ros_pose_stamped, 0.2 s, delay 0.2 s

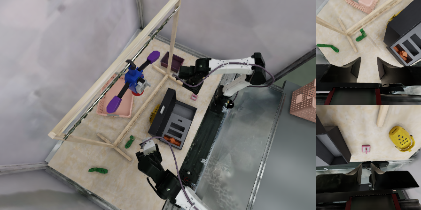R 174 -236 112, 1 -2 -100, 0 -100 2, 30. L 259 229 175, 62 -36 -69, -60 -79 -13, 55. Camera 206 209 1007, 14 -27 -95, -89 -46 0
right_pose: {position: {x: 0.1737, y: -0.2356, z: 0.1119}, orientation: {x: 1.000, y: -0.002, z: 0.005, w: 0.009}}
right_gripper: {position: 0.0298}
left_pose: {position: {x: 0.2592, y: 0.2287, z: 0.1745}, orientation: {x: 0.863, y: -0.317, z: 0.387, w: 0.067}}
left_gripper: {position: 0.0552}

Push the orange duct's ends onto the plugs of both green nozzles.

right_pose: {position: {x: 0.1738, y: -0.2357, z: 0.1119}, orientation: {x: 1.000, y: -0.001, z: 0.006, w: 0.009}}
left_pose: {position: {x: 0.1737, y: 0.1643, z: 0.1634}, orientation: {x: 0.641, y: -0.569, z: 0.478, w: 0.192}}
left_gripper: {position: 0.0558}
